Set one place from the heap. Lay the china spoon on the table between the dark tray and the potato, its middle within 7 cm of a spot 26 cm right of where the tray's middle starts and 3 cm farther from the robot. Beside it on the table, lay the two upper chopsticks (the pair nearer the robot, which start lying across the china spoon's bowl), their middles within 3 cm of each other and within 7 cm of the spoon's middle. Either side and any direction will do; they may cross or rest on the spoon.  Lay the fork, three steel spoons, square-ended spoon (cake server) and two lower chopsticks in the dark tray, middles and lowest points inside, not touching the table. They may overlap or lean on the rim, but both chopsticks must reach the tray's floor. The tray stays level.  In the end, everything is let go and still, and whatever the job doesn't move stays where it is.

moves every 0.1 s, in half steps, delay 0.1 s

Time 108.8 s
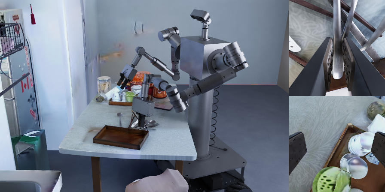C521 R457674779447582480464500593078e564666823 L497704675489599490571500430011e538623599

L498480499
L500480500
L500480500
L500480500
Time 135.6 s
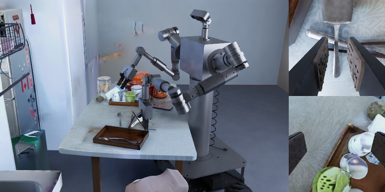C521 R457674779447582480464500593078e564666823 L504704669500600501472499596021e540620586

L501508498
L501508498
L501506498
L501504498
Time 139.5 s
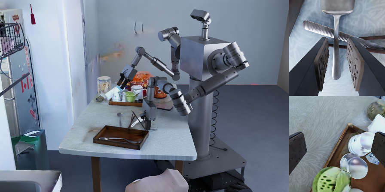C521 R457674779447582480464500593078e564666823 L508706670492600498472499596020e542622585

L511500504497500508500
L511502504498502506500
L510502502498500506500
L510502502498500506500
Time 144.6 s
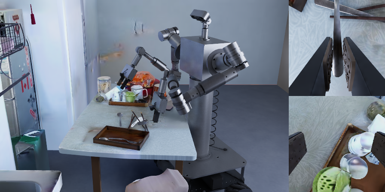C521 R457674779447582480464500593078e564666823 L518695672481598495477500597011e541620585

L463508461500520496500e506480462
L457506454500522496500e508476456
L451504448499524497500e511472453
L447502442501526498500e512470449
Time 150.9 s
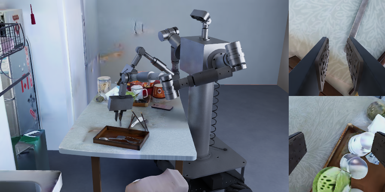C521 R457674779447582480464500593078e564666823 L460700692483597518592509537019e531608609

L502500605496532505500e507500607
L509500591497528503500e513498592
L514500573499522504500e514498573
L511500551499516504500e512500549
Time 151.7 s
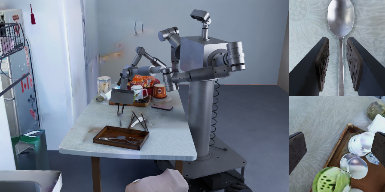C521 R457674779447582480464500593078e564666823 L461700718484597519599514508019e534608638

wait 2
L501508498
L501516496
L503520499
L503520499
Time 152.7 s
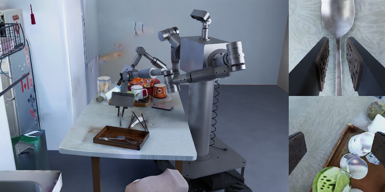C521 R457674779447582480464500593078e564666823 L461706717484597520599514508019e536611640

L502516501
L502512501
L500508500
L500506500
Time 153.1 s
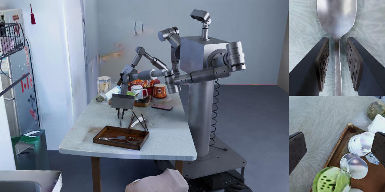C521 R457674779447582480464500593078e564666823 L462709717484597520599514508019e537612641

L500502500500500500494
L499500502502500501494e494490498
L499502502502500501492e496492499
L500500500500500500492
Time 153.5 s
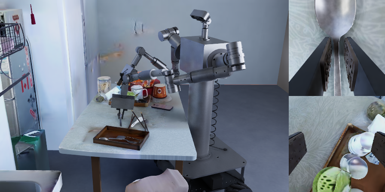C521 R457674779447582480464500593078e564666823 L462709718485597520599514508011e536611641

L501502496500500500495e502502505
L503498499500500500495
L500500500500500500495e503500510
L500500500500500500504e505500510
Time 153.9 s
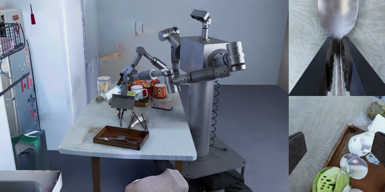C521 R457674779447582480464500593078e564666823 L462709717484597520599515508008e536611640

L500496500
L500492500e496492499
L500484500
L498478499
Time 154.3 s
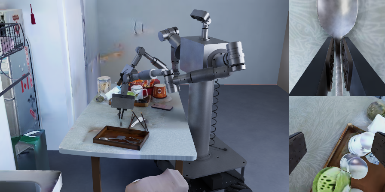C521 R457674779447582480464500593078e564666823 L462708717484597520599514508008e536610640

L500476500
L500476500
L500476500
L498476499
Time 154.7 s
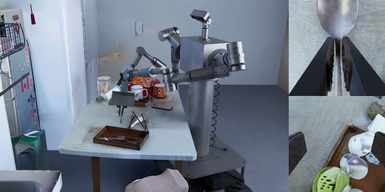C521 R457674779447582480464500593078e564666823 L462704717484597520599514508008e534608637

L498476499
L498476499
L500476500
L500476500
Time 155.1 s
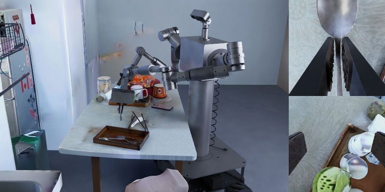C521 R457674779447582480464500593078e564666823 L462698717484597520599514508008e532605636

L498486499
hold
hold
hold
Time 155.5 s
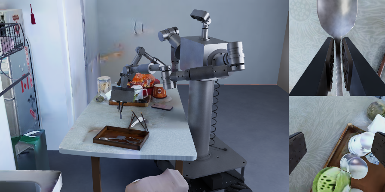C521 R457674779447582480464500593078e564666823 L462696717484597520599514508008e532604634

L501502496501498498500e499502497
L501504481499492497500e497504484
L498506459500482496500e495508466
L497508439500476494500e493512449
L499510423498470493500e496516437
L498508406498464493500e498520425
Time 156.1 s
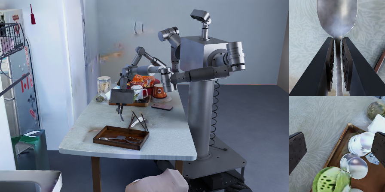C521 R457674779447582480464500593078e564666823 L462697707485597517597511523008e531606626

L500508396498460493500e501524415
L497506382498454495500e508526409
L496506371497452497500e514526403
L500502368498452499500e521526401
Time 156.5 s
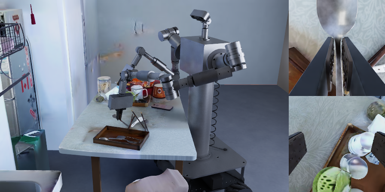C521 R457674779447582480464500593078e564666823 L461698684485598511585507553008e532610608

L502496368497450501500e527524403
L505494370497452503500e531520409
L505492376496454505500e533518416
L506490385498458506500e536516426
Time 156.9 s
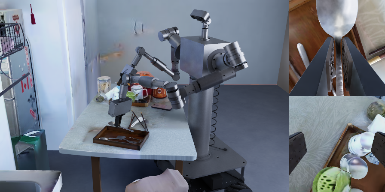C521 R457674779447582480464500593078e564666823 L462697657481598503559510580008e537615588

L508488398498464506500e535512434
L510488416498470506500e529508449
L508492439498478506500e523506461
L504494465499488504500e514502480
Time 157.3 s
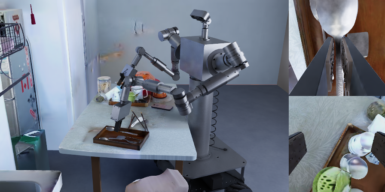C521 R457674779447582480464500593078e564666823 L463694637476597496536513592008e544617575

L501498485e505502493
hold
hold
hold
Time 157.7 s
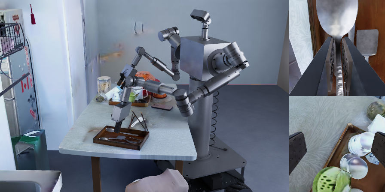C521 R457674779447582480464500593078e564666823 L463693634475597495533514593008e545618573

hold
L499508502
L502518501
L501522498
L500522500
L502522501
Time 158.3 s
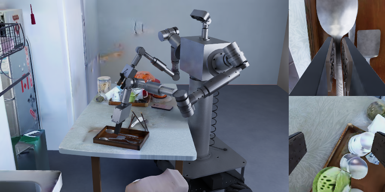C521 R457674779447582480464500593078e564666823 L463696634475597495533513593008e546619573

L502522501
L500522500
L500520500
L500512500
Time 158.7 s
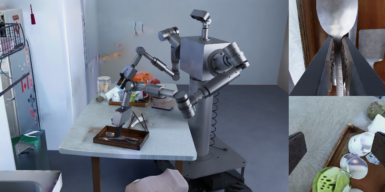C521 R457674779447582480464500593078e564666823 L463701634475597495533513594008e546621574

L500510500
L499514502
L501512503
L502510501
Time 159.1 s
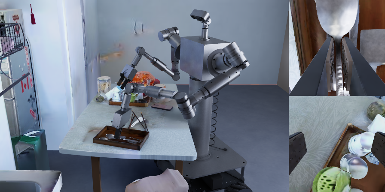C521 R457674779447582480464500593078e564666823 L463703634475597495533513594008e547622574

L500506500500500500514
L500500500500500500509
hold
hold
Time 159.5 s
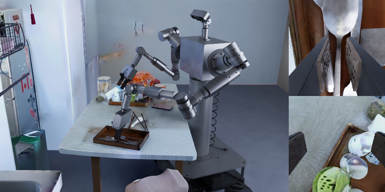C521 R457674779447582480464500593078e564666823 L463704634475597495533513594017e547622575

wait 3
L500494500
L500486500
L500484500
L500484500
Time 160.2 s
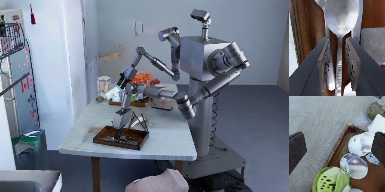C521 R457674779447582480464500593078e564666823 L464703634475597494533514593016e547622574

L498482499500516500500
L497482501500532500500
L498482499500534500500
L501482498500534500500
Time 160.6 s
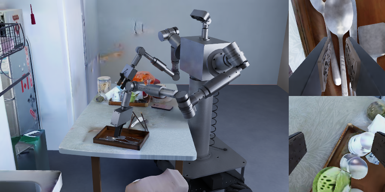C521 R457674779447582480464500593078e564666823 L464700634475597498547514587016e547620572

L501490498500518500500
hold
hold
hold
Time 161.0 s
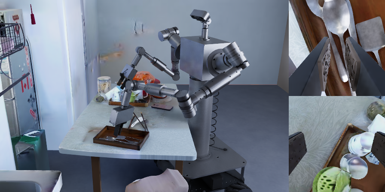C521 R457674779447582480464500593078e564666823 L464698633475597501557514581016e547618570

R498496495499498502500e493500506
R491486478497494503500e474498525
R485474458496488505500e446496548
R484464445495480507500e423488570
R489462436495476507500e405476584
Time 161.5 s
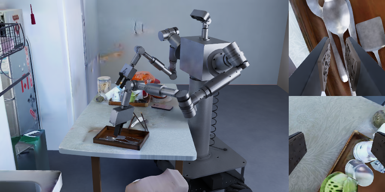C521 R455670772447580474458501591078e556664830 L464698633475597501557514581016e547618570

R496464437497476503500e390462592
R506472444500474500500e378446594
R510480461505476498500e378428594
R514490480509482493500e379412586
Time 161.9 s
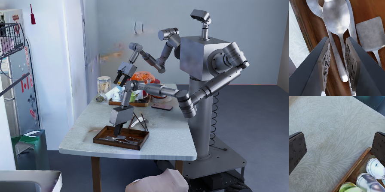C521 R456664759452579463443503582078e534655849 L464698633475597501557514581016e547618570

R513496499512488491500e391402575
R512500515512494490500e410400565
R505500527514498490500e428402552
R503500533514500492500e444412541
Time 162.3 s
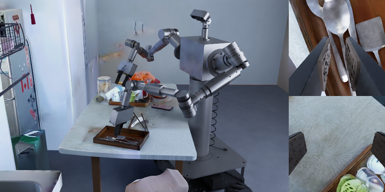C521 R459664759461586466437502578078e513636864 L464698633475597501557514581016e547618570

R500500528510502495500e464432529
R499500519506502496500e479458516
R499498508e492484505
hold
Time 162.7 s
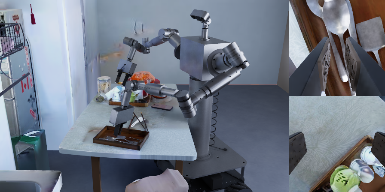C521 R459664764464589472438500578078e506623870 L464698633475597501557514581016e547618570

hold
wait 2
R503508492501498498500e493510489
R510530472505490493500e480534467
R526554441509476486500e465560434
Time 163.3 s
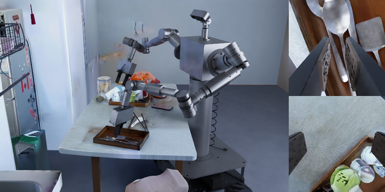C521 R460665763466590472437500577078e504625867 L464698633475597501557514581016e547618570

R548570411513462481500e450578398
R569578387518450479500e442580368
R591580376523436479500e437570342
R605568370528426483500e438556322
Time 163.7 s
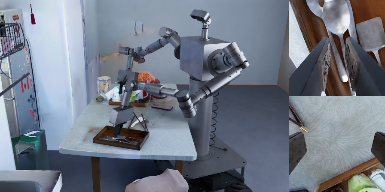C521 R471681744488597477416502554078e494639844 L463698633475597501557514581016e547618570

R609554383533422491500e445534314
R598540406532426499500e460514325
R581526430529434502500e474500350
R558514453524448505500e485492384
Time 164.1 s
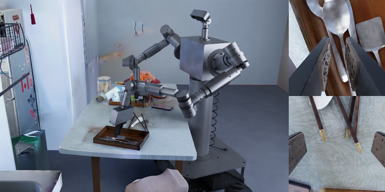C521 R493693722501600499400501501078e484646810 L463698633475597501557514581016e547618570

R531506475515470506500e491492431
R512502490506490502500e498496471
R501498496
hold
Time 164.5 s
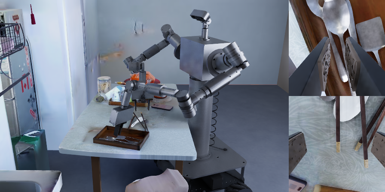C521 R499694717498600508402499482078e482645795 L463698633475597501557514581016e547618570

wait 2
R501508503500500500494
R500518504500500500494
R500520504500500500489
R500520504500500500489
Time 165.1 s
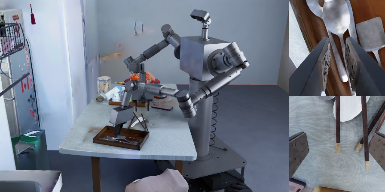C521 R499696718498600508402499482069e483646796 L463698633475597501557514581016e547618570

R499520502500500500489
R499520502500500500489
R501522503500500500489e515514506
R501522503500500500489e515514506
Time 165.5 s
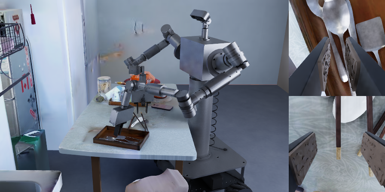C521 R499701718497600508402499482049e484647798 L463698633475597501557514581016e547618570

R500520500501500498489
R500518500500500500489
R500514500500500500489
R500512500500500500489
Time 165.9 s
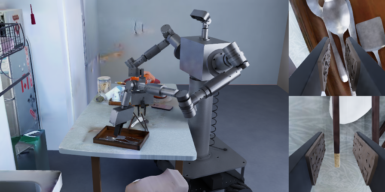C521 R498705719498600509402499482030e485649799 L463698633475597501557514581016e547618570

R501508498500500500489
R502506501500500500493
R500502500500500500490
R500500500500500500491
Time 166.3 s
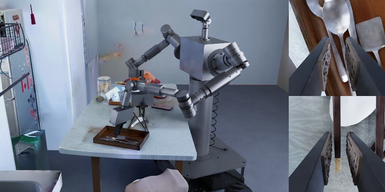C521 R498706718498600509402499482012e486649799 L463698633475597501557514581016e547618570

R500500500500500500495
R500500500500500500495
R500500500500500500495
R500502500500500500495
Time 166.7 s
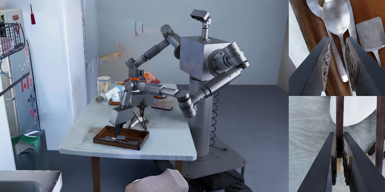C521 R498706719498600509402499482006e486649799 L463698633475597501557514581016e547618570

R500500500500500500495
R500496500500500500504
R500492500
R500486500
R500480500
R500478500
R500480500
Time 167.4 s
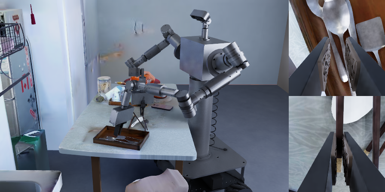C521 R499703719498600509402499482006e485649798 L463698633475597501557514581016e547618570

R501480498
R500480500
R500480500
R500478500
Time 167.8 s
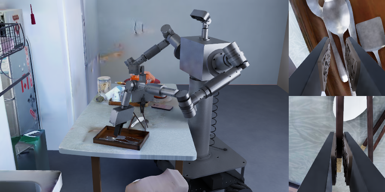C521 R499699718498600509402499482006e484648797 L463698633475597501557514581016e547618570

R500488500
hold
hold
hold
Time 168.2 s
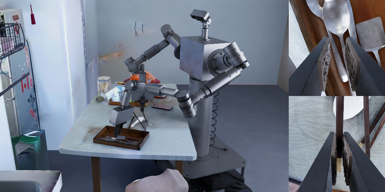C521 R499697718498600509402499482006e484647797 L463698633475597501557514581016e547618570

R484498492e500500500
R437496475496508500500e499498497
R380496462490516503500e499498497
R333498468489520502500e501498498
R306502488490522503500e500496496
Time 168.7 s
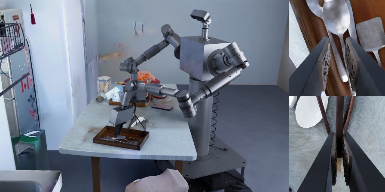C521 R480696713497600504401498489005e484647796 L463698633475597501557514581016e547618570

R304510517493524502500e498496495
R318520542494522498500e498496495
R351528556498516495500e498496495
R397528554500512496500e498496495
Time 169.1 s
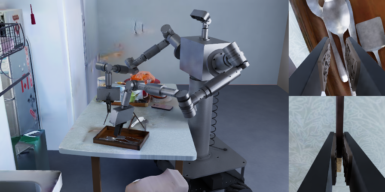C521 R440699718498600500400498504005e483646795 L463698633475597501557514581016e547618570

R441520538501508498500e498498499
R479506516e498498499
R499502502
hold
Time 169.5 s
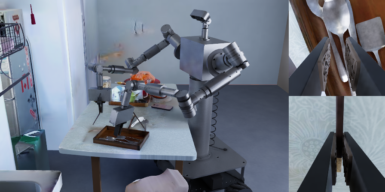C521 R429702724499600500400499509005e483645795 L463698633475597501557514581016e547618570

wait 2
R500510500
R499522502
R500524500
R502522501
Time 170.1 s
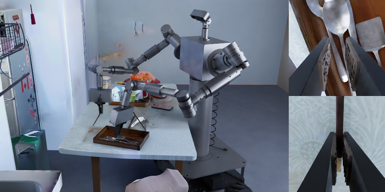C521 R429704724499600500400499509005e484646795 L463698633475597501557514581016e547618570

R502516501
R500514500
R500514500
R500512500
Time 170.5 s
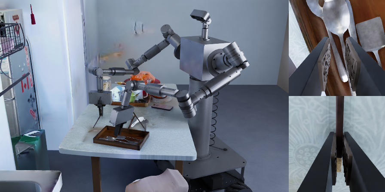C521 R429708724499600500400499509005e485647795 L463698633475597501557514581016e547618570

R500508500
R500504500500500500514
R500502500500500500509
hold
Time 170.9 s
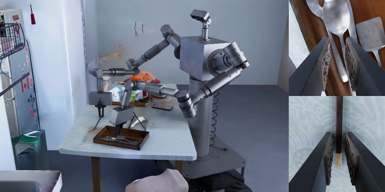C521 R429709724499600500400499509014e485647795 L463698633475597501557514581016e547618570

hold
hold
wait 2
R500492500
R500486500
